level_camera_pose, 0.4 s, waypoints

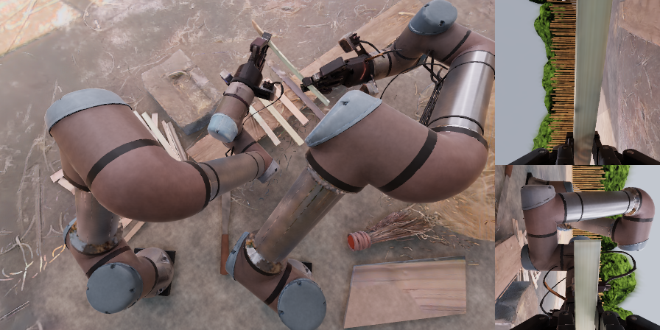R 142 566 372, -97 0 -26, 0 -100 1, 22. L 34 563 514, 39 0 92, 0 100 0, 22. Camera 837, -4 97 25, 100 4 0
R535642343403500474500400501022 L508641379539500592500600500022

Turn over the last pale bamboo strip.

R535641343403500474500400501062 L508641379539500592500600500000
